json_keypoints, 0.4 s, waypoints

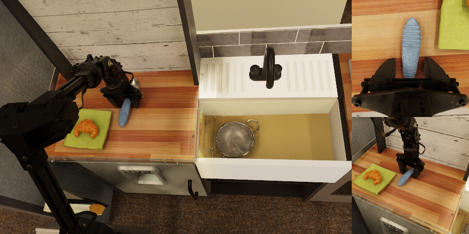R 349 16 14, 0 0 -100, 7 100 0, 43. Camera -2 -251 700, 40 18 -90, 7 -98 -17
{"arm": {"points": [349.1, 15.9, 133.8, 346.4, -15.9, 13.9, 351.0, 47.2, 13.7]}}

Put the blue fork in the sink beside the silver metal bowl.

{"arm": {"points": [348.9, 15.9, 133.7, 347.6, 3.0, 13.7, 349.5, 28.4, 13.7]}}
